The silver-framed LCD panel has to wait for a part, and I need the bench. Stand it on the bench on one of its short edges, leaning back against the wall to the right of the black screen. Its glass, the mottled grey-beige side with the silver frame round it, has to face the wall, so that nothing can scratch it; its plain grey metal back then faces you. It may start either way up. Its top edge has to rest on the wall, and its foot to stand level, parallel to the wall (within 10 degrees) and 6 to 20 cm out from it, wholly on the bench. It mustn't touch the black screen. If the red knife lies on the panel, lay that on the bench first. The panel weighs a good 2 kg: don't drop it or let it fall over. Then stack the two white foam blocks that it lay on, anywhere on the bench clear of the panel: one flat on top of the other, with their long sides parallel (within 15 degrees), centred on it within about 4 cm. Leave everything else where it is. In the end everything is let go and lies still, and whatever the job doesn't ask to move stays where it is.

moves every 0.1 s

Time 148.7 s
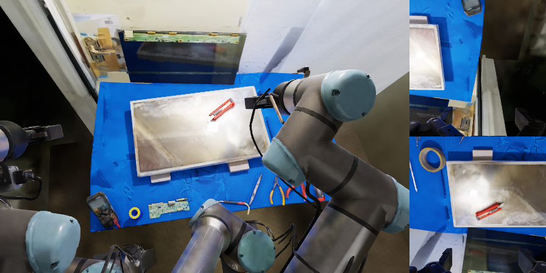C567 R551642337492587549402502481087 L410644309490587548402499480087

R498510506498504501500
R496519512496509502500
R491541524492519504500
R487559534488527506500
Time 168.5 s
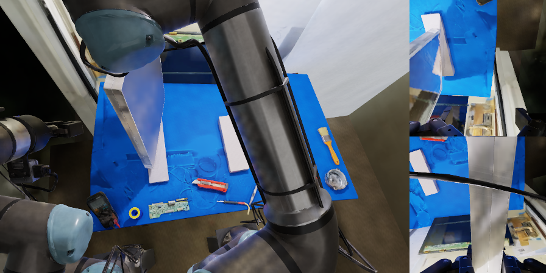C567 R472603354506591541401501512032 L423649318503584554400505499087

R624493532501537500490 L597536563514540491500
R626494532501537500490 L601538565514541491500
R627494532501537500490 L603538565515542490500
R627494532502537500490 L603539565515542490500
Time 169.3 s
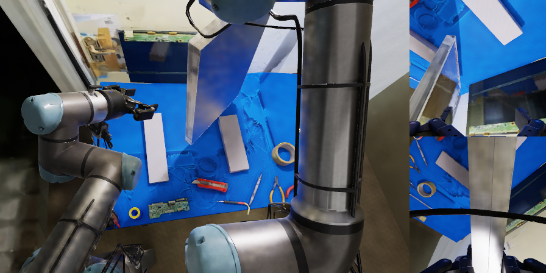C567 R532602370529591530426501568032 L473667350555566552425512565087

R627494533501537500490 L603538564515541490500
R627494533501537500490 L603539564514540491500
R626496535501536500490 L604539564513538491500
R625498537501535499490 L604540563513536492500
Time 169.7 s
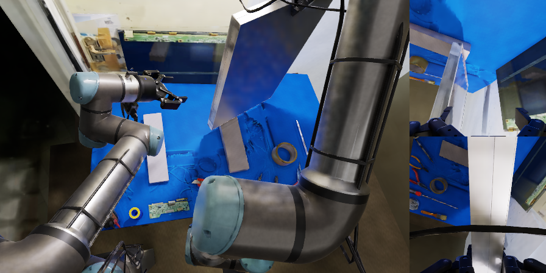C567 R562601378536591520450501587032 L498675365575555537451508587087

R620503543501532499490 L605539562512532492500
R616507549501528499490 L605539561511529493500
R606514555501522499490 L607538560508523494500
R597519560501517500490 L608538558506517496500
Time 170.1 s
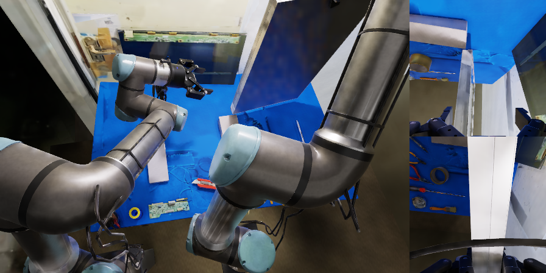C567 R589603390540591511472501596032 L523684380585548522474502597087

R582524558501512500490 L610536556504511497500
R570527555501509500490 L611535554502507498500
R552528543501506500490 L612528548501504499500
R538528533501504499490 L613522541
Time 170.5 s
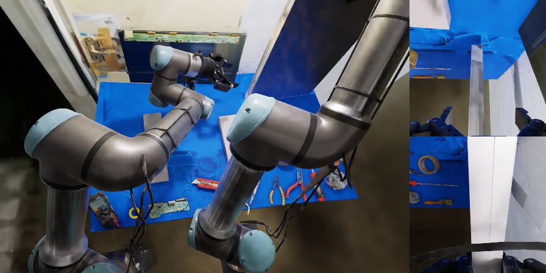C567 R607610403541591507480501598032 L549692393588546516482500598087

R525526521 L602515531
R516523513 L590509523
R510520506 L574506517
R506515501 L561503513
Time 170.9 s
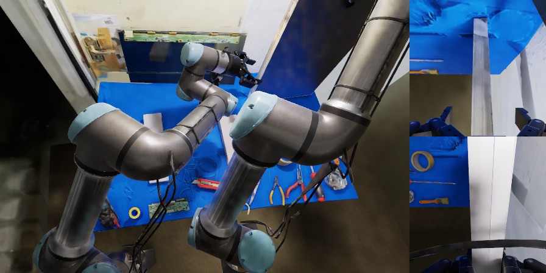C567 R611618407541591506482501598032 L572695399588545516482500598087

R503507499 L542502508
R502503498 L527502505
R500502499 L515501502
R500502499 L508501501
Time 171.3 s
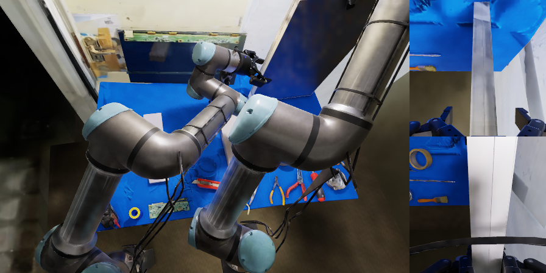C567 R612618407542590508482500598032 L580695401588545516482500598087

R499502499 L504501500
R499502499 L502501500
R499502499
R499502500
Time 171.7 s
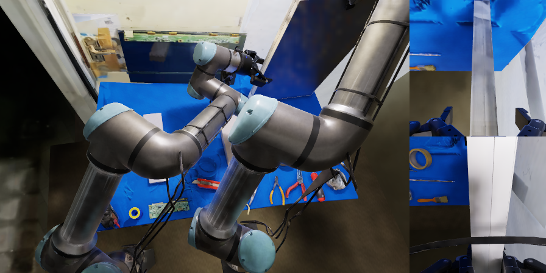C567 R612618407542590508482500598032 L580695401588546516482500598087

R499502500
R499502500
R499502500
R499502500
R499502500
R499502500
R499502500500500501540 L500500499500500500460
R499502500500500501540 L500500498500500500460
R499502500500500501540 L500500498500500500460
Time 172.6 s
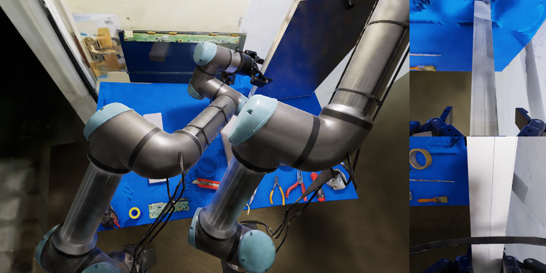C567 R612618407542590508482500598032 L581695401588546516482500598082

R499502500500500501540
R499502500500500501540 L500499499500500500460
R500501499500500500538 L500499499500500500460
R496491498500500500523 L500498500500500500460
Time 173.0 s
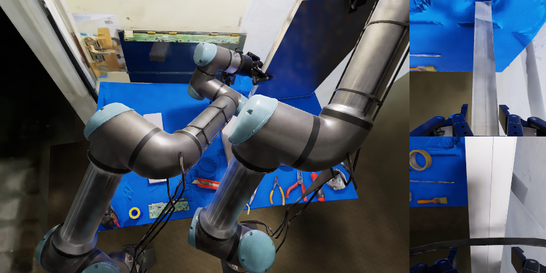C567 R612619407542591508482500598072 L581696401588546515482500598044

R491481497500500500515 L500498500500500500460
R488464489500500500515 L500498500500500500460
R486452482500500500509 L500498500501500500467
R500456465 L499498504498500499467
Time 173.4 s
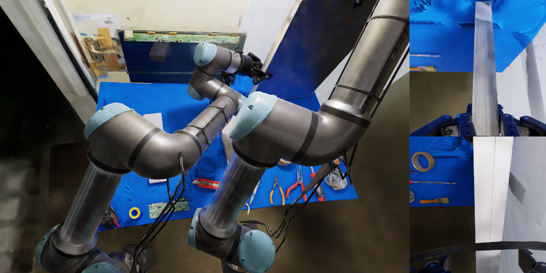C567 R610612405541591508482500598088 L581696401588546515482501598032

R504468467 L499498504498500499467
R519478453 L498497508496500499490
R530483443 L497497511494500498490
R538486433 L497498514492500498490
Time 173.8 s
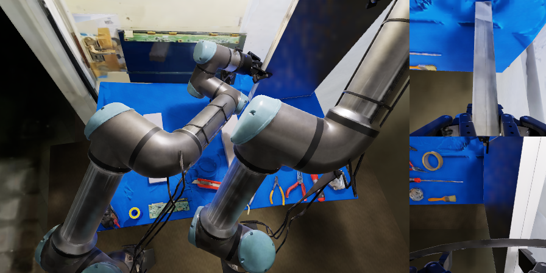C567 R613605395541591507482500598088 L580696402588546514482504598032

R537489436 L496498516491500498490
R533491442 L496498518491500498490
R523494459 L496498518490500498490
R515496474 L496499518490500498490
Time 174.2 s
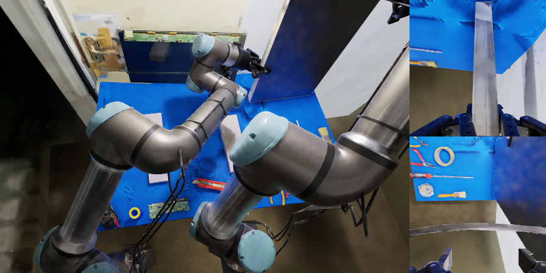C567 R621603381541591507482500598088 L580696406588546510482512598032

R508497485 L496499518490500498490
R504498492 L496500518490500497490
R502498496 L497499514493500498490
L498499510495500498490
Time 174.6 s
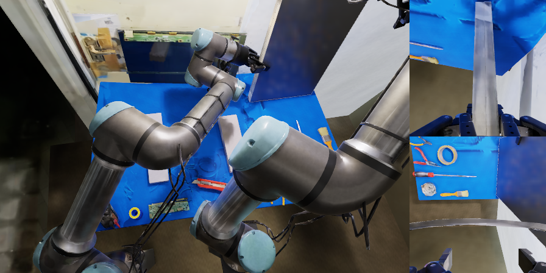C567 R623603378541591508482500598088 L579696410589545507482520596032

L498498506
R499499502 L499498503
R499499502 L499498502
R499499502 L500498501
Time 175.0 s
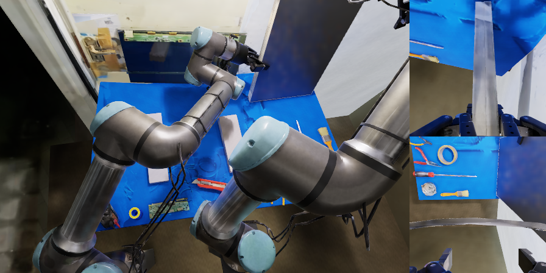C567 R623603378542591508482500598088 L579696411589545506482522596032

R499499502 L500498500
R499500502 L500498500
R499500502 L500498500
R499501502 L500498500
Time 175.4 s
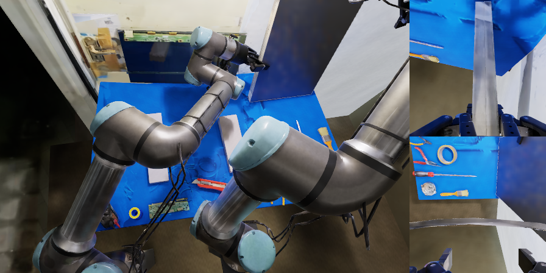C567 R623603378542591508482500598088 L579696411589545506482522596032

R499501502 L500498500
R499501501 L500498500
L500498500
L499498500
L500498500501500500540
L499498500501499500540
L500498500501497500540
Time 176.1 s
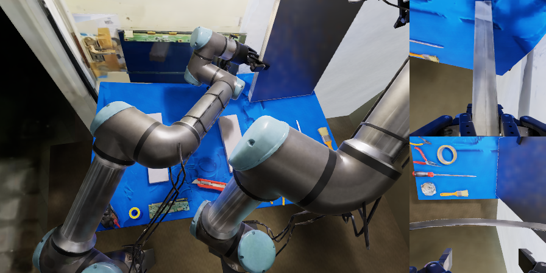C567 R622603378542591508482500598088 L579696411589544506483522596033

L500498499501494500540
L500498498500492501540
L501502496499490501537
L500502497499490501524
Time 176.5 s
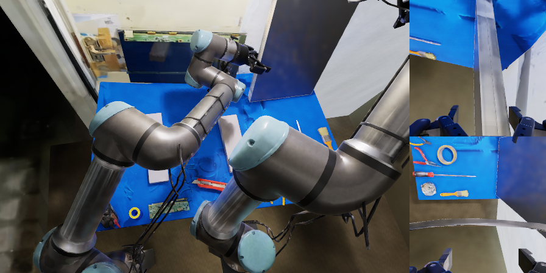C567 R622603378542591508482500598088 L579695411589544512477521595073

L500502497499491501515
R493509497499496501500 L490499495499493502514
R487519494497491502500 L481497493498495504505
R472539488495482503500 L467494489497496507500
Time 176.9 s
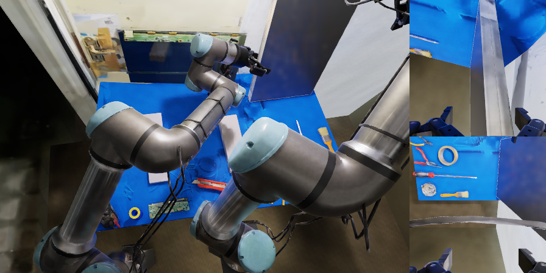C567 R621605378541591508479501598088 L577694409588545517471521593087

R459556482494475504500 L455491487496497510500
R448572477492468505500 L435488481495496511500
R440583473491464506500 L419485475495494512500
R436590470491462507500 L405484468495491511500
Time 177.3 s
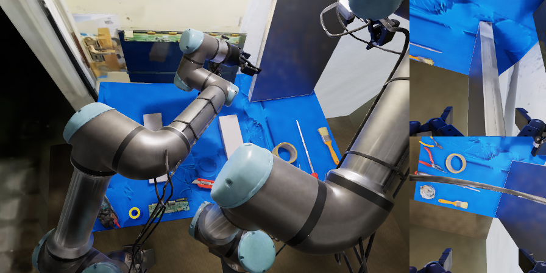C567 R610621373534593511457506590088 L564691406583552518467522592087

R433594469490460507500 L397484463495488509500
R432595468490459507500 L392485459495487507500
R432596468490459507500 L389485457495486506500
R432596468490459507500 L388485456496485505500
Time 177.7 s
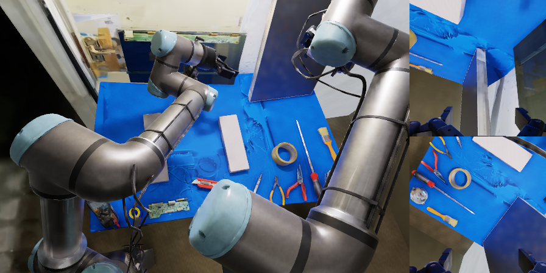C567 R594644366525596513429509570088 L538686397578558524456522587087

R432596468490459507500 L387485456496485505500
R433596469490459507500 L387486455496484505500
R433596469490460507500 L387486455496484505500
R435598470491461507500 L387487455496484505500
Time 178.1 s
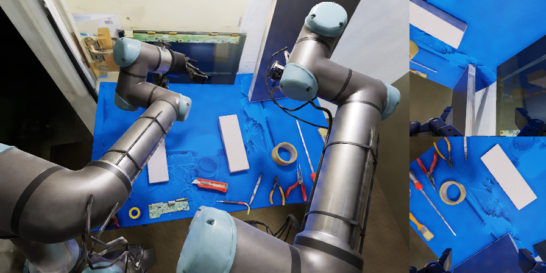C567 R578667359515598511409509541088 L511681387572561532445523580087

R437599470491462507500 L388486455496484505500
R440601471491463507500 L388486455496484505500
R443602473491465506500 L388486455495485505500
R447605475492468506500 L388486455495485505500
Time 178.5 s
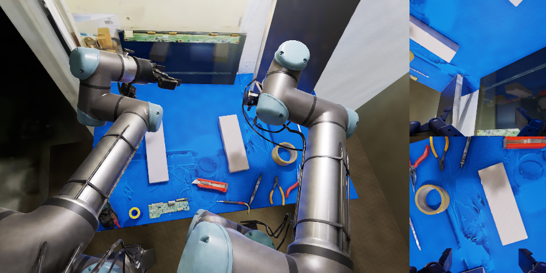C567 R563692353506600506401506511088 L485677377565565539434523572087

R451608477493470505500 L388487454495485505500
R459608480494475505500 L388487454495485505500
R465608483495479504500 L388486454496484505500
R475594487496485503500 L388486454496484505500
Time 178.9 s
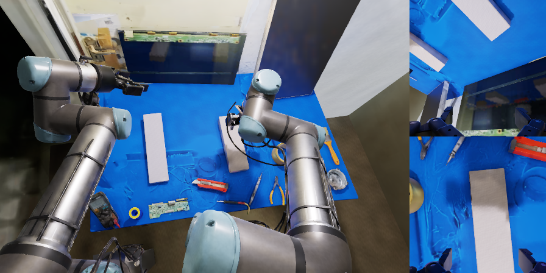C567 R553718348501600501401501489088 L458672367558568545425522562087

R483579491498490502500 L388486454496484505500
R490554494499494501500 L388486454495484504500
R494533496500497501500 L388486453495485504500
R497518498 L391486454495485504500
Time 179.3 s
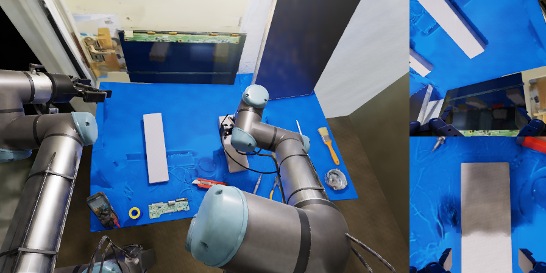C567 R550733346500600500402500482088 L430669357549572550417521551087

R499509499 L395485456496486504500
R499504500 L411488462497488504500
L426491468497490503500
L450495478498493502500
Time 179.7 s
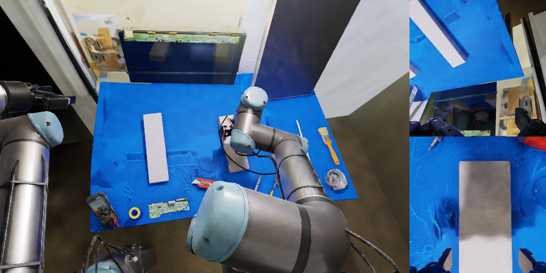C567 R549735346500600500402500482088 L408665348541574553411520542087

L469498486498495501500
L483500492498497501500
L491501495
L495502497
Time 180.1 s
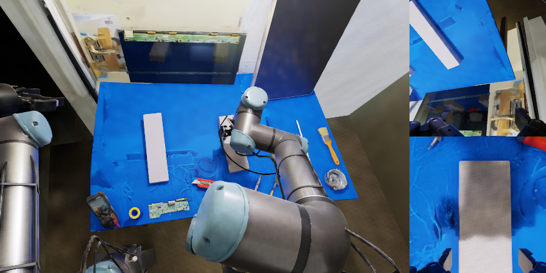C567 R549735346500600500402500482088 L403664346539575553410519539087

L497502497
L498502498
L499502498
L499502498
L499503498
L499503498
L499503499
L499503499
L499502499
L499502499
L499502499
R500505498 L499502499
R500511495 L499502499
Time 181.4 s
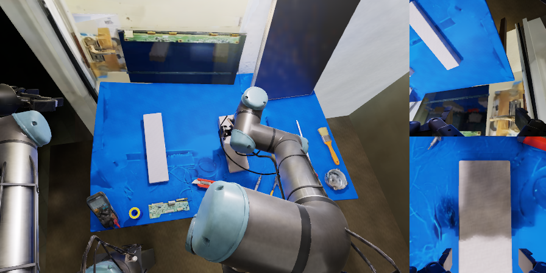C567 R549735346500600500402500482088 L402664346539575553410519539087

R500514495 L499502499
R500516496 L500502499
R500514497
R499512499
